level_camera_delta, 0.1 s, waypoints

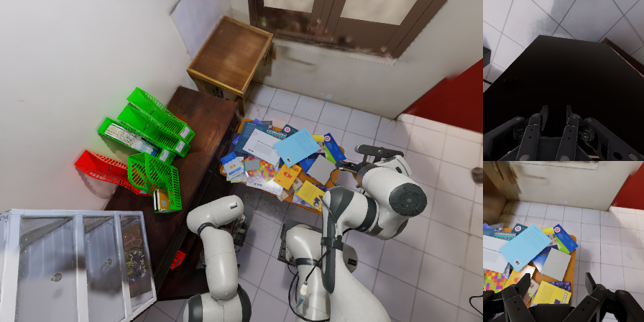R 350 729 187, 16 87 46, 96 -2 -29, 89. L -412 1199 -488, -12 87 48, -97 0 -24, 35. Camera 1128, -14 95 29, 99 15 0

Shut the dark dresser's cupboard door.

L490497536503491501499
